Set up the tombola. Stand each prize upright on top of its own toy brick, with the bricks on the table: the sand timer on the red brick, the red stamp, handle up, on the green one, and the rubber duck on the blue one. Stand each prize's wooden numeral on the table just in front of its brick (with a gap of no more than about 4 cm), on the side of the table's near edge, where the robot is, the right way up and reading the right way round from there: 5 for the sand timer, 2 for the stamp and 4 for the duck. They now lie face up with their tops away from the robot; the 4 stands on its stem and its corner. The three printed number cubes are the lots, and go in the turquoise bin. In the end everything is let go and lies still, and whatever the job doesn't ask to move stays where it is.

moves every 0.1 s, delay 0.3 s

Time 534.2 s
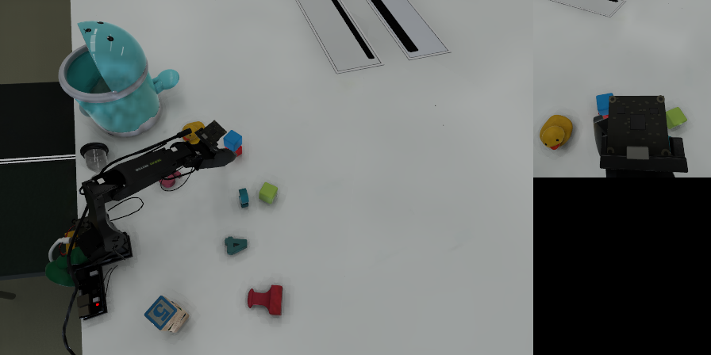C563 R490614326554568549431503572036

R496501509496493500500
R496501509497494500500
R496502508496494501500
R497500507497494500500
R497500505499497500500
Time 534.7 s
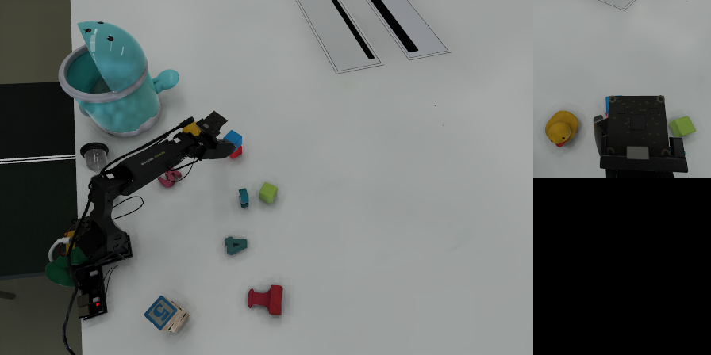C563 R489615330549572549425506566036

R498500503
R498500502
R498500502
R499500502
R499500502
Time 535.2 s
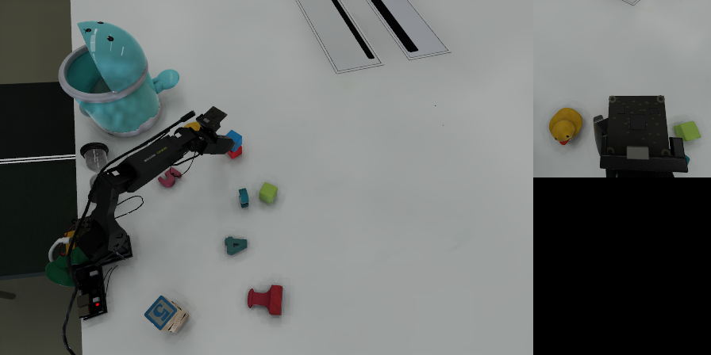C563 R489615331547574549422508562036

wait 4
R503507503
R507513507
R508514508
R508512507
R505509505
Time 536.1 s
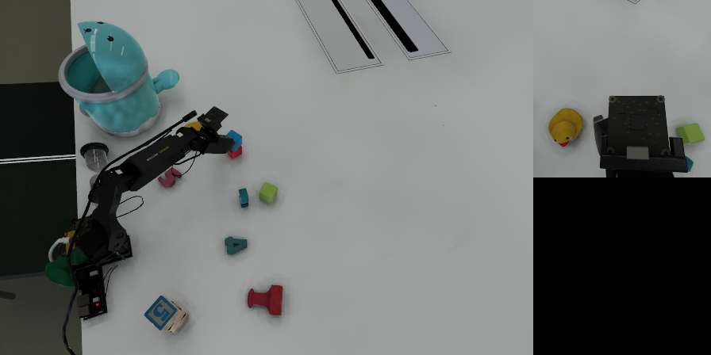C563 R490618333546575549422508562036

R504505503
R503501502501500499464
R501500501500500499464
R501499500500500499472
R501499500500500499475
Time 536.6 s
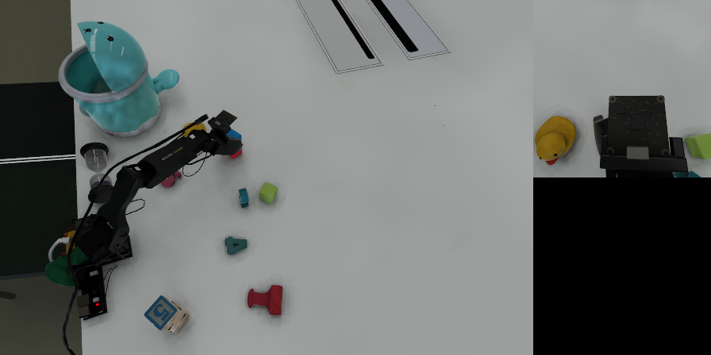C563 R492622335546574549422508562028

R501500500500500500474
R501499500501500499474
R499485498
R498472497
R500478499
